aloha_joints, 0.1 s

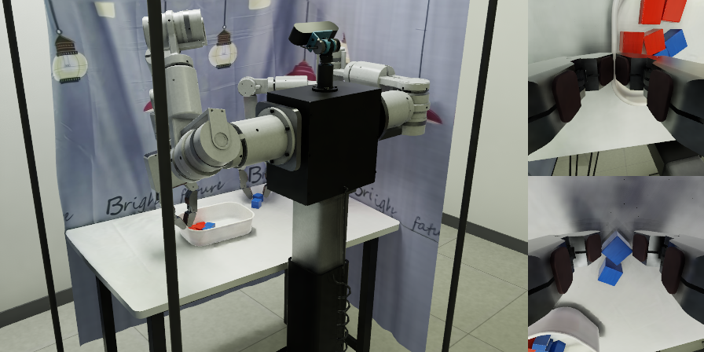R joints 0 89 -3 -48 -81 -93 -100, 559 -217 26, -14 2 -99, -58 -81 7, 44. L joints -58 103 -123 99 -3 48 -27, 436 204 63, -10 -12 -99, -13 -98 14, 17. Camera -1034 1085 863, 72 -60 -34, -64 -77 0
[-1.010, 1.802, -2.154, 1.723, -0.046, 0.836, -0.471, 0.17, 0.004, 1.548, -0.047, -0.831, -1.421, -1.619, -1.738, 0.43]

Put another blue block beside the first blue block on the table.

[-1.010, 1.802, -2.154, 1.723, -0.046, 0.836, -0.471, 0.20, 0.004, 1.548, -0.047, -0.831, -1.421, -1.619, -1.738, 0.43]
